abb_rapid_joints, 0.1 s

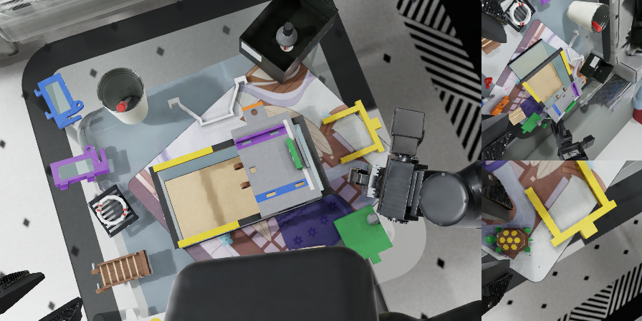R joints -73 -61 141 -123 -129 -36 -48, 243 -305 33, 22 -15 -96, -50 -87 2, 48. L joints 50 34 41 -137 41 49 -60, 225 257 265, 34 -78 -52, -63 -60 49, 82. Camera 130 16 1174, 20 -7 -98, -33 -94 0
T_ROB_R: MoveAbsJ [-72.5,-60.5,141.0,-122.9,-129.5,-36.4,-48.1], vmax, fine, tool0;
T_ROB_R: g_MoveTo 47.8;
T_ROB_L: MoveAbsJ [49.7,34.4,41.4,-137.0,40.7,49.0,-59.8], vmax, fine, tool0;
T_ROB_L: g_MoveTo 82.4;

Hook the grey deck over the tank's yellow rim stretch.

T_ROB_R: MoveAbsJ [-80.1,-65.9,142.3,-129.9,-128.5,-29.4,-52.7], vmax, fine, tool0;
T_ROB_R: g_MoveTo 30.7;
